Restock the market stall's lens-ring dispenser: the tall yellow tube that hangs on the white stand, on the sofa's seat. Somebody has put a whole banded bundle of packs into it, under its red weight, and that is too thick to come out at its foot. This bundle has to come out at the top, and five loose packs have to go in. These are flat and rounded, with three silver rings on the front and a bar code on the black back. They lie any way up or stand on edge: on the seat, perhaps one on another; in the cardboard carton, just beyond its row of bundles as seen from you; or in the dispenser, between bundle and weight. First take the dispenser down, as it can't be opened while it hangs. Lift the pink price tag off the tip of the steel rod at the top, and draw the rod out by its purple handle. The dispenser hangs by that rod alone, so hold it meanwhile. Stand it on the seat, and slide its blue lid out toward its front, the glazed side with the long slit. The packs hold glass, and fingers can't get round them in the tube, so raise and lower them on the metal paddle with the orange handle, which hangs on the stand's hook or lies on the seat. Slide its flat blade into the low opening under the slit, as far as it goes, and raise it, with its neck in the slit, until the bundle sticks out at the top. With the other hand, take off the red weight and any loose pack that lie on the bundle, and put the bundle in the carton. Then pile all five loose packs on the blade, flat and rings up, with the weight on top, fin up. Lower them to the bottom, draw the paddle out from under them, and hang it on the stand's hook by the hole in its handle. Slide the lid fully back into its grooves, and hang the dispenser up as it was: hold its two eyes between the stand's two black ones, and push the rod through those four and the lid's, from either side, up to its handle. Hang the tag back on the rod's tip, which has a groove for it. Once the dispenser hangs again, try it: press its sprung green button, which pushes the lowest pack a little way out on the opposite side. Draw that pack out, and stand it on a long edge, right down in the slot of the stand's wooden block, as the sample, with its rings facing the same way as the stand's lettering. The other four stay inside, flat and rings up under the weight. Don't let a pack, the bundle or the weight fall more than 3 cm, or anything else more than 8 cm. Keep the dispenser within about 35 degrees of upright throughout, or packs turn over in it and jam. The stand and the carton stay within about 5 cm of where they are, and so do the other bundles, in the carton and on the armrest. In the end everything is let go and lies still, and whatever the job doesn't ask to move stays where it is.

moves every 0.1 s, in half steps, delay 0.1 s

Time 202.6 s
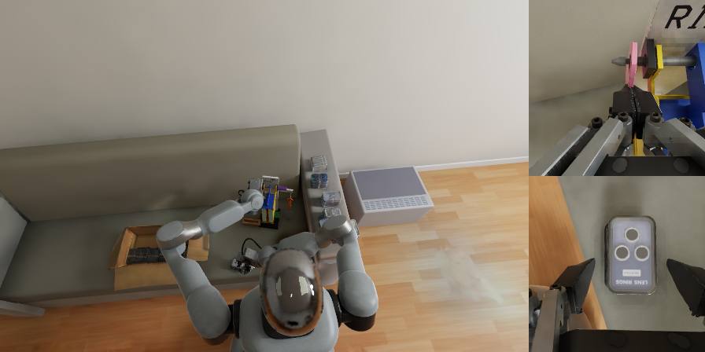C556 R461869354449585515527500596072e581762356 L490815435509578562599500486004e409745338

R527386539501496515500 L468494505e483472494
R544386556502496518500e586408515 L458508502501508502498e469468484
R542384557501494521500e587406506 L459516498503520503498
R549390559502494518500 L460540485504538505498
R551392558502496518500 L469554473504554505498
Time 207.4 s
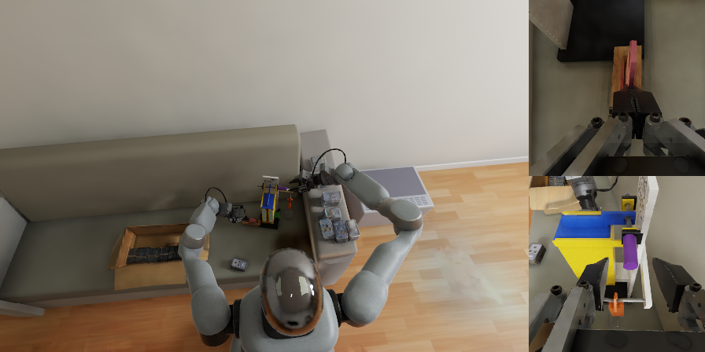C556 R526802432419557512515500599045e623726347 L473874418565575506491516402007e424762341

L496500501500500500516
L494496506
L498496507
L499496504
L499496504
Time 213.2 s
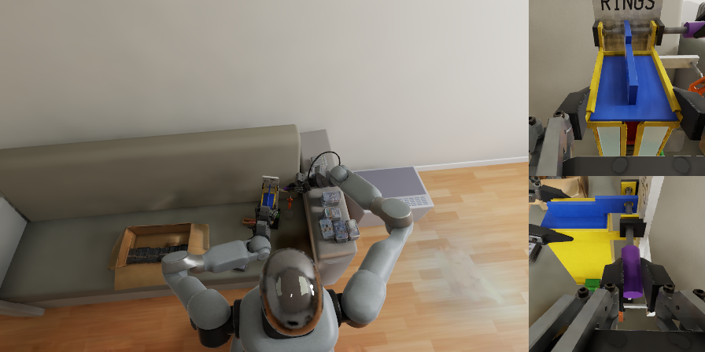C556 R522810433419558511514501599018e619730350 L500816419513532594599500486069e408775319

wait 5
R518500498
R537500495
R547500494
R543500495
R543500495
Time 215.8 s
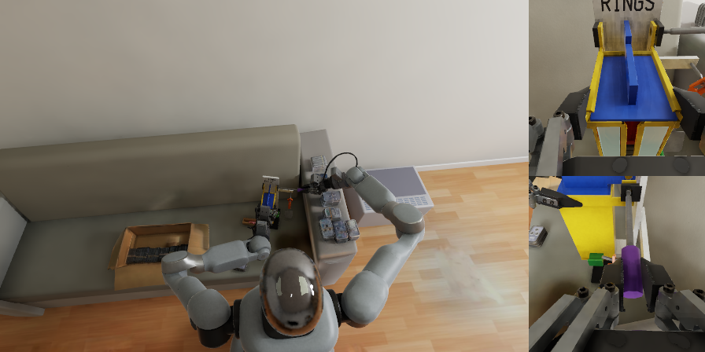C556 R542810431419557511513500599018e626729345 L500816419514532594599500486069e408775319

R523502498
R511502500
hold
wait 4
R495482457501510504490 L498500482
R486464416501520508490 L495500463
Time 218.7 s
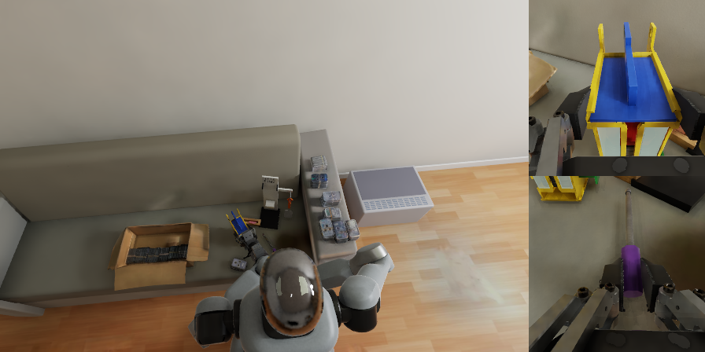C556 R508881374454557568583500556018e611779330 L461842395451530582586500552069e438809269

R499518503 L507506495e514504486
R499504503 L509506495e514504486
R496498501 L504506494
R496498501 L501504497
R496498501
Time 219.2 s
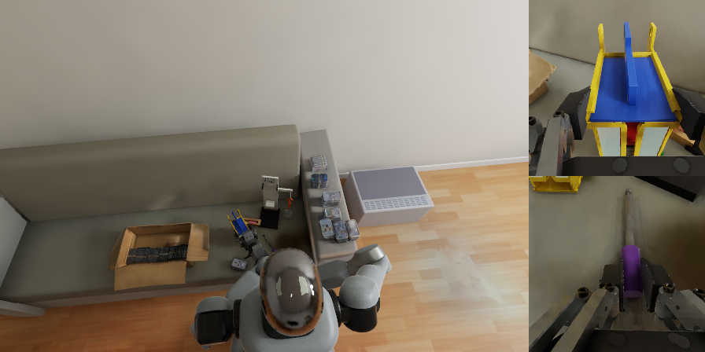C556 R508884374455557568583500555018e609781329 L462842395451531581586500551069e439810268

R496498501
hold
hold
hold
hold
R500500500500500500521 L500500500500500500518
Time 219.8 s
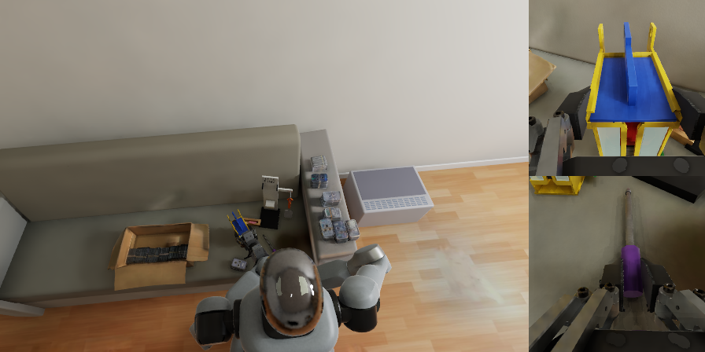C556 R507883374454557568583500555018e609781330 L462843395451531582586500551069e439810268

R500500500500500500521 L500500500500500500518
R500500500500500500518 L502500499500500500516
R500500500500500500506 L502504499499500498505
L502504499
L502504499
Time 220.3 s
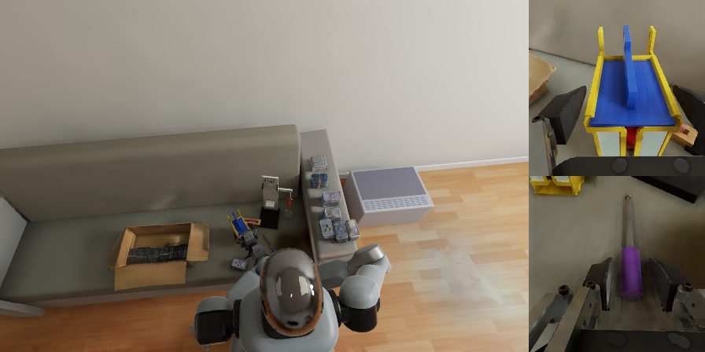C556 R507883374454557568583500555038e610780330 L462842395451531582586500551086e438809268

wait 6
R504462494 L506466494497506499500
R507422489 L512432487495510498500
R471422496508500505500 L509412518487532488500
R434440501515502512500 L503412548477552478500e404464499
R411470502518502515519 L487394562479556478500e389450523
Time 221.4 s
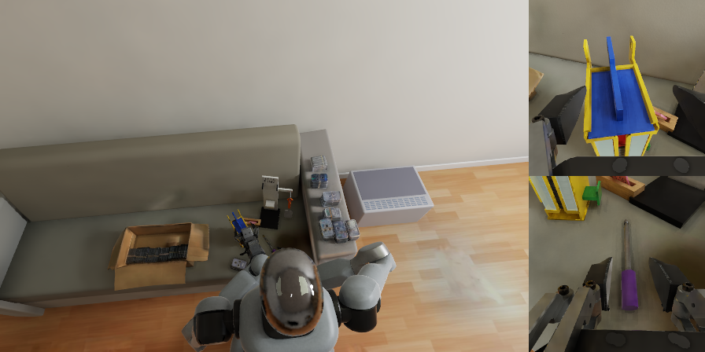C556 R502870374454551572584500554038e609780330 L465831398474546585595498530086e426804270

R410490511522502513519 L492396560479556478500
R412500515522504513529 L486412554476554485500
R415500518522504513519e415558471 L485430548473554491500e352362607
R413502519523504511527e412558464 L480452539467552497500e323278633
R418504519523506511519 L462470537465550509500
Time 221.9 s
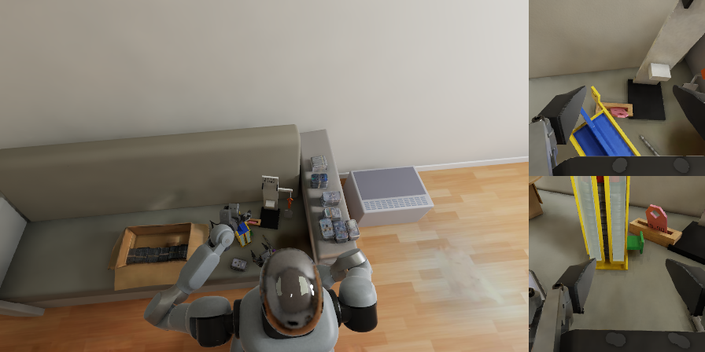C556 R477866377450529582585500552076e591792327 L467813409527569568596482480086e398777289

R454504513513504506512 L484490521455534516500e440236652
R494508506 L493504509444520527500e507212678
R511506507e512508481 L505512492443490538460e556268678
R505502502e513510476 L499516481446464551460e598320675
R507504502 L481520466463444545460e589388621
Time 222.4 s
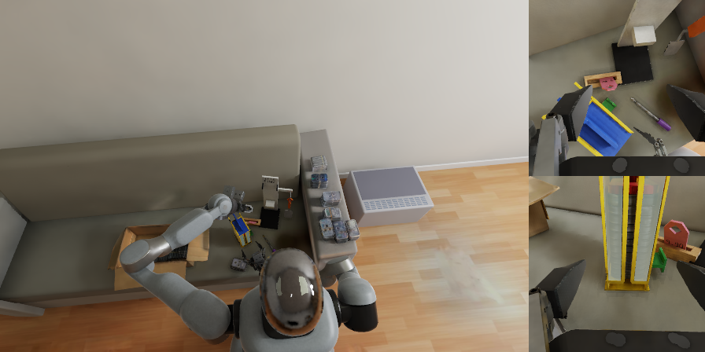C556 R471867378451523584586500551088e582797322 L473815408520592535597487478056e390735320

L477530449480434533471e564454570
L477534442495440517482
L477534438504444505492
Re507510478 L478536434505444502500
Re508510476 L477538432505442502500
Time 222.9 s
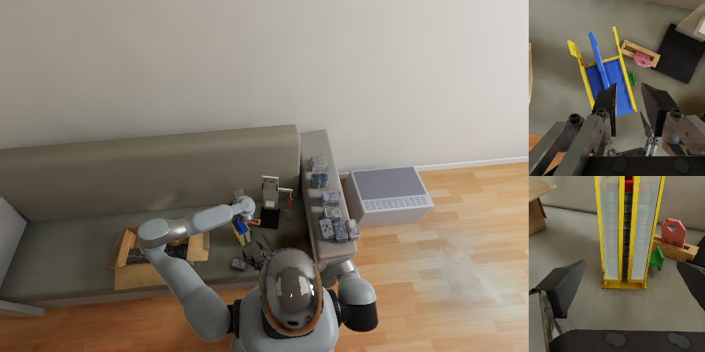C556 R471866379450522584586499551088e583798321 L466822396487594531592500538027e400726333

R504504499 L489524457503468501500
L500510483
hold
hold
hold
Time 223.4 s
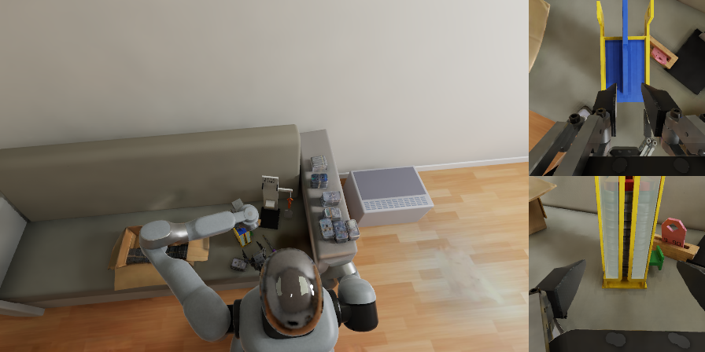C556 R472867379450522584586500551088e583799319 L465825390482594530586500551027e400729333

hold
hold
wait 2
R483506523
R467514548
R461508561 L496524506499500498494
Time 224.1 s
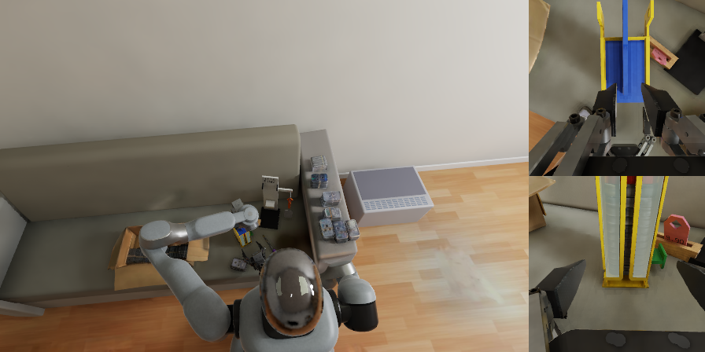C556 R468869382450523583586500551088e580799319 L465825390482594530586500551027e400730333

R467508561 L492548514499500498494
R474510552e466506495 L487554516e509514507
R478506544e469506492 L488546515
R492508524 L492536514
R496502508 L493532509
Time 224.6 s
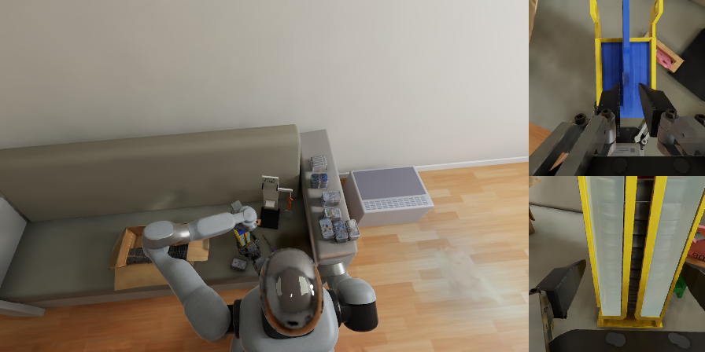C556 R462871393450523584586499551088e572800319 L463836394483594530586499551021e401733334

R498500501500500500460 L498518505
R498498501499498503460 L499506503
R498498501499498503460
R499496503500500500460
R499498503500502500460
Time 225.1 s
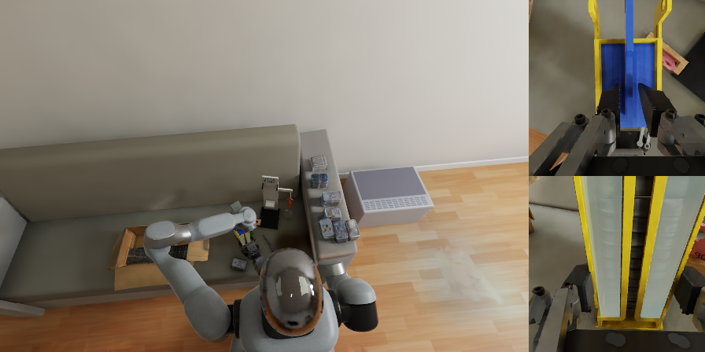C556 R462871393450523583586500552061e571800319 L463838394483594530586500551021e402734334

R499498503500500500460
L500500500500500500479
L500500500500500500479
L500500500500500500489
L500500500500500500495
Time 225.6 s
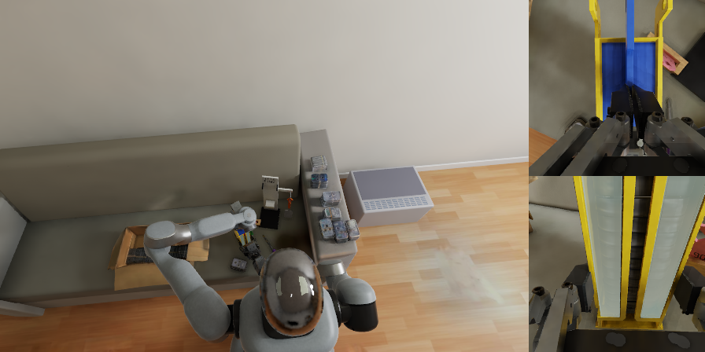C556 R462871394450523584586500551061e571800319 L463838394483594530586500551006e402734334

L500500500500500500495
L500500500500500500495
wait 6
L505500492
L511500483
Re502506487 L518500472
Re501508485 L519500470
L527502456
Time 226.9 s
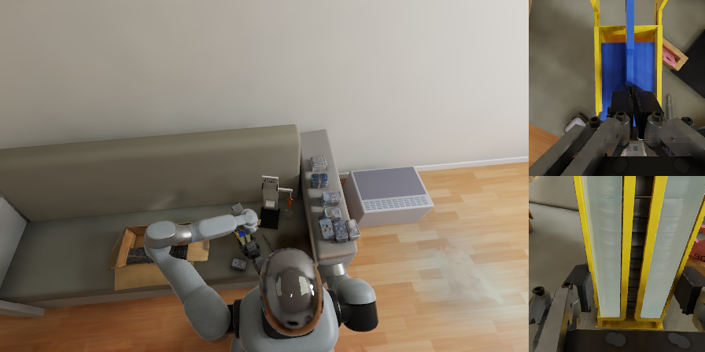C556 R462871394450523583586500552061e572800319 L465838390483594530586500551006e402734335

L532500448
L538502440
L538502440
L536500440
L536500440e523488522
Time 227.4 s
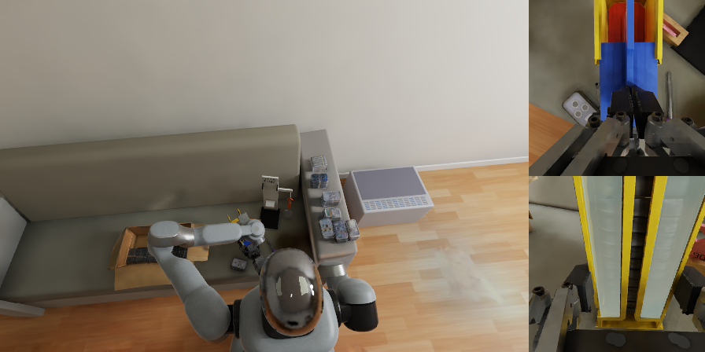C556 R462871394450523583586500551061e572801318 L473838377483594530586500551006e404735337

L523500464e517486517
Re500504489 L507498489
Re500504489
hold
hold
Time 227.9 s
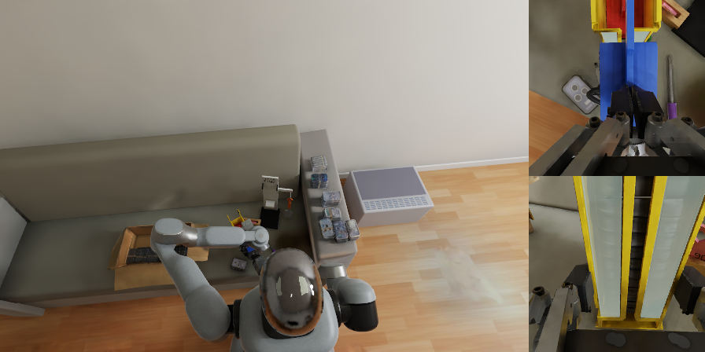C556 R462871393450523583586500552061e572801317 L476839372483594529586500551006e406734338

hold
hold
R500498500500500500524 L487480477500502500495
R500500500500500500524 L475462454500506500495
R501502497500500500521 L439486450500514500495
R503506497500500500507 L406518458498520501495e418468415
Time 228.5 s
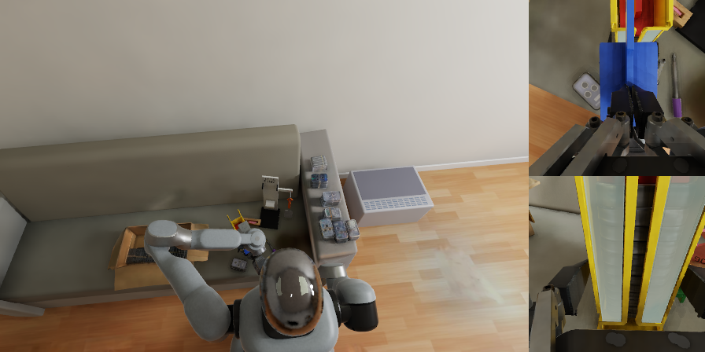C556 R462870394450522583586500552083e572801317 L469834367485594532589499546006e399731330

R503506497 L388532456496520501495e413472395
R501506497 L393528462500522500495
R517496470 L401544457498520501495
R533486443 L410556458498520501495
R551466437505484485500 L429574462498518501495
